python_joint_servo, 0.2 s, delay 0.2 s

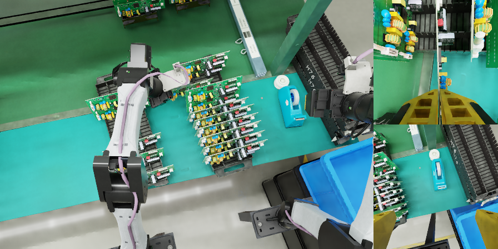R joints -26 76 98 -84 -6 -11, 252 -335 308, 46 -10 -88, -23 -97 0, 94. L joints -15 125 111 -59 23 65, 457 40 120, 17 -45 -88, -98 -14 -12, 2. Camera 80 71 939, 30 -7 -95, -23 -97 0
right.servo_j([-0.453, 1.327, 1.702, -1.464, -0.105, -0.198])
right.gripper.move(0.094)
left.servo_j([-0.264, 2.178, 1.942, -1.027, 0.407, 1.132])
left.gripper.move(0.002)

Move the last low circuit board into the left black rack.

left.servo_j([-0.115, 1.999, 1.762, -1.067, 0.430, 1.042])
left.gripper.move(0.000)
